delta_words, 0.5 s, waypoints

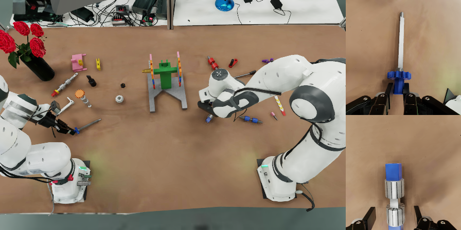R 235 1148 516, 9 99 -6, -81 11 57, 64. L -557 1144 387, 64 74 -21, 49 -61 -62, 17. Camera 1172, 0 92 39, 100 0 0

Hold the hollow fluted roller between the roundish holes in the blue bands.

R away 1 tipaway 0 close 64 L right 0 tipaway 0 close 17
